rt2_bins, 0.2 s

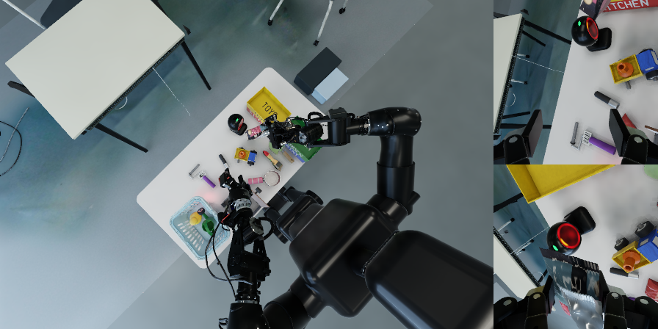R 497 -162 266, 58 15 -80, -77 41 -48, 45. L 445 84 345, 65 -34 -68, -76 -25 -60, 70. Camera 385 66 1047, 7 -7 -100, -71 -71 0

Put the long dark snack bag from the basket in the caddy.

0 127 142 133 122 124 144 134 128 128 128 128 128 128 49
